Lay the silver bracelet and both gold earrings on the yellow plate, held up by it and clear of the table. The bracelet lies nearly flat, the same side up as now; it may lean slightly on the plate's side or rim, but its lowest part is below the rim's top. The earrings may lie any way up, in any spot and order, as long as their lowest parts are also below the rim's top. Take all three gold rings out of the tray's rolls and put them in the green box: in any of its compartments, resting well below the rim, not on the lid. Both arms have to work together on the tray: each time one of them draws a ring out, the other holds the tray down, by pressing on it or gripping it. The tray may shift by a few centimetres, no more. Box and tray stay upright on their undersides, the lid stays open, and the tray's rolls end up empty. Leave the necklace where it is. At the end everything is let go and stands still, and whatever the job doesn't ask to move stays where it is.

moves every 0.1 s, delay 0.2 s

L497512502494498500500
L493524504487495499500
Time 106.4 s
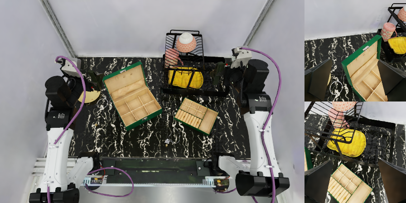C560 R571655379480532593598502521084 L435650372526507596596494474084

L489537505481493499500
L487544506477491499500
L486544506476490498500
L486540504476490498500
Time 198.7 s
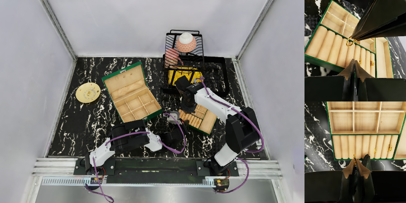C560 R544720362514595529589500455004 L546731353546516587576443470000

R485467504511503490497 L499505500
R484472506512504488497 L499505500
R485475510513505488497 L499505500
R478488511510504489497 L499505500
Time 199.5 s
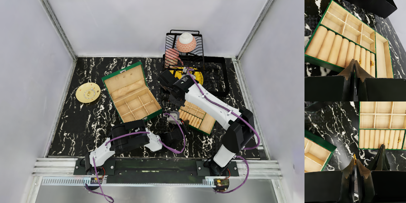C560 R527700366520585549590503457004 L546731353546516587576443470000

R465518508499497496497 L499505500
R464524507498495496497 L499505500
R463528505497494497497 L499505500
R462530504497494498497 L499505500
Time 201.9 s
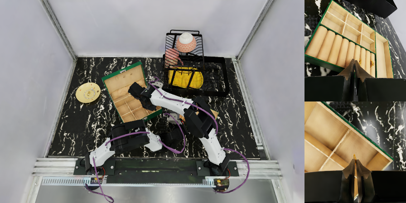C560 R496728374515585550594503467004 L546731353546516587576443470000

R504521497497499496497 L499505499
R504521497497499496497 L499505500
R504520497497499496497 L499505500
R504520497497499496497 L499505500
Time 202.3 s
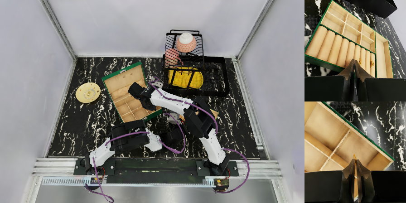C560 R496729374515585550594503467004 L546731353546516587576443470000

R503520496497498496497 L499505499
R503520496497498496497 L499505500
R503519497497499496497 L499505500
R504519497497499496497 L499505500
R504519497497499496497 L499505499
R504518497497499496497 L499505500500500503500
R503518497497499497497 L499505500
R503518497497499496497 L499505500
R503518497497499496497 L499505500500501503500
R503518497498499496497 L499505500500501503500
R503517497498499497497 L499505500
R503516497498499497497 L498505500
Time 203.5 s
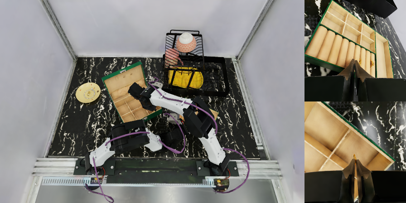C560 R496729374516585550594502467004 L546731353546516587576443470000

R504516498498499497497 L498505500
R504516498498499497497 L498505500
R504516497498499497497 L498505500
R503516497498499497497 L498505500
R503516497498499497497 L498505500
R504516497498499497497 L499505500
R504516497498499497497 L498505500
R504516497498499497497 L498505500
R505522496498499497497 L498505500500500503500
R506528495498499497497 L498505500
R505525496498499497497 L498505500
R502518499 L499505500
R503515498498499497514 L499505500
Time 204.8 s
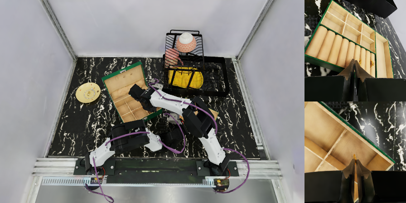C560 R497732374516585549594501467004 L546731353546516587576443470000

R504515497498499497509 L499505500
R503515497498499497508 L499505500
R506515495497499496500 L499505500
R507515495497499495500 L499505500
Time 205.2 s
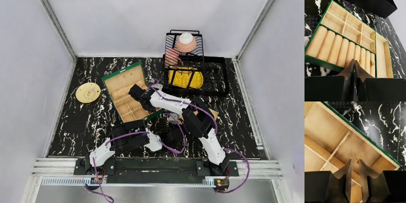C560 R496733374515585551594504467013 L546731353546516587576443470000

R507515495497499495500 L499505500
R506502495497499495500 L499505500
R506490496497499495500 L499505500
R510469493496499496500 L499505500
R512452492497500497500 L499505500
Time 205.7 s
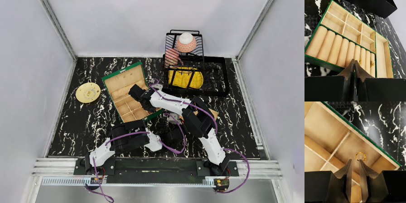C560 R496732374515585550594503467013 L546731353546516587576443470000

R524443487496500498500 L499505500
R534436483496501499500 L499505500
R544442484498503499500 L499505500
R550452489500505499500 L499505500
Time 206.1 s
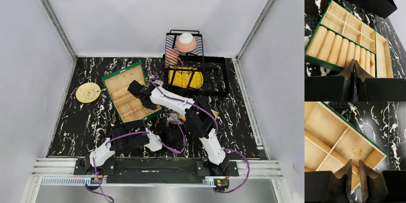C560 R498722372517586548594500467013 L546731353546516587576443470000

R551467493500507498500 L499505500
R554483492499507496500 L499505500
R554490493499507495500 L499505500
R553491494500507495500 L499505500
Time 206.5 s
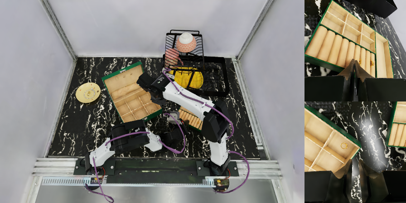C560 R509706370517586548593503462013 L546731353546516587576443470000

R552493494500506497500 L499505500
R553497493500505498500 L499505500
R552503492499504498500 L499505500
R545512492496502501500 L499505500
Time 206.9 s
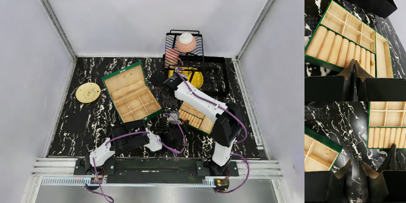C560 R524705367522586545589500455013 L546731353546516587576443470000

R537521492494499504500 L499505500
R531527490492497506500 L499505500
R526532488491496507507 L499505500
R522533489491496508507 L499505500
